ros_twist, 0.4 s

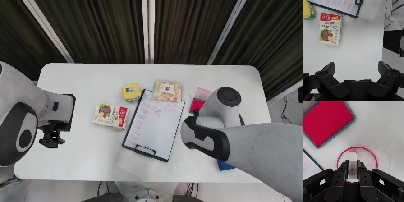R 400 -234 69, 0 1 -100, -82 -57 0, 14. L 326 261 299, 0 1 -100, -100 -1 0, 85. Camera 176 -21 888, 38 1 -92, 2 -100 0

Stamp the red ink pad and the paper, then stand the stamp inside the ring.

right_twist: {linear: {x: 0.000, y: 0.000, z: 0.002}, angular: {x: 0.00, y: 0.00, z: 0.00}}
right_gripper: {position: 0.000}
left_twist: {linear: {x: 0.000, y: 0.000, z: 0.000}, angular: {x: 0.00, y: 0.00, z: 0.00}}
left_gripper: {position: 0.085}
